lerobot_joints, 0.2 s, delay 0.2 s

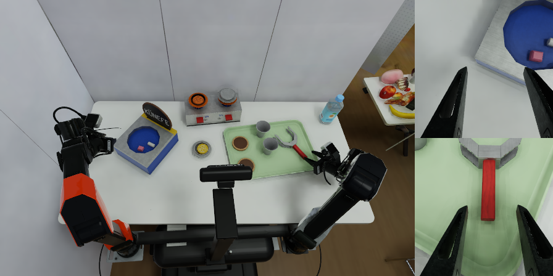R joints -40 106 -37 -7 59 -59, 312 -415 42, 73 49 -48, 56 -83 1, 44. L joints 23 80 -68 33 -24 21, 303 386 193, 70 -9 -71, -13 -99 1, 53. Camera -169 40 955, 53 -2 -85, -1 -100 1
{"right_j1.pos": -40.2, "right_j2.pos": 106.1, "right_j3.pos": -37.2, "right_j4.pos": -6.9, "right_j5.pos": 59.1, "right_j6.pos": -59.4, "right_grip.pos": 47, "left_j1.pos": 23.1, "left_j2.pos": 80.0, "left_j3.pos": -67.8, "left_j4.pos": 33.5, "left_j5.pos": -23.6, "left_j6.pos": 21.4, "left_grip.pos": 57}

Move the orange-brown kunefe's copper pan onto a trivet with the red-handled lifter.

{"right_j1.pos": -37.1, "right_j2.pos": 110.6, "right_j3.pos": -33.3, "right_j4.pos": -18.0, "right_j5.pos": 57.7, "right_j6.pos": -55.2, "right_grip.pos": 46, "left_j1.pos": 23.1, "left_j2.pos": 80.0, "left_j3.pos": -67.8, "left_j4.pos": 33.5, "left_j5.pos": -23.6, "left_j6.pos": 21.4, "left_grip.pos": 58}
